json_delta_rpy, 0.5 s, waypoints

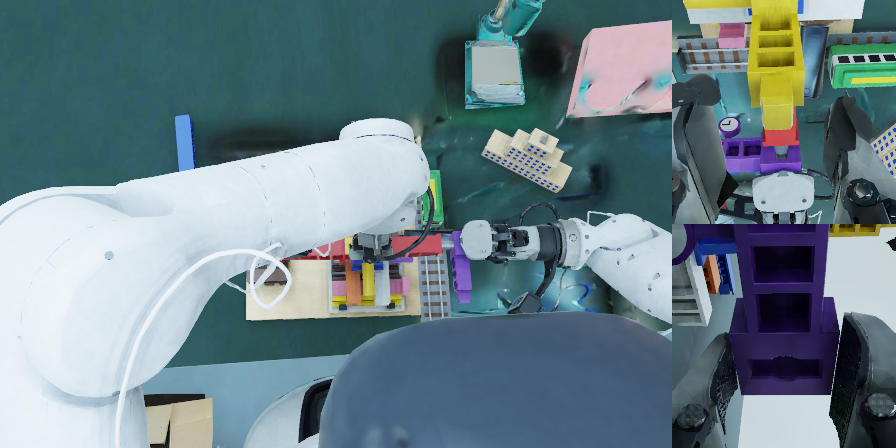R 361 -161 154, 4 100 1, 1 -1 100, 43. L 367 -10 252, 2 -2 -100, 100 -5 2, 42. Camera 170 52 1050, 26 -2 -97, -7 -100 0

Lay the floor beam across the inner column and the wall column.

{"right": {"position": {"x": 0.7, "y": 15.2, "z": 0.7}, "rotation": {"roll": 0.5, "pitch": 0.0, "yaw": 0.5}, "grip": 0.00}, "left": {"position": {"x": 0.0, "y": 0.0, "z": -0.1}}}
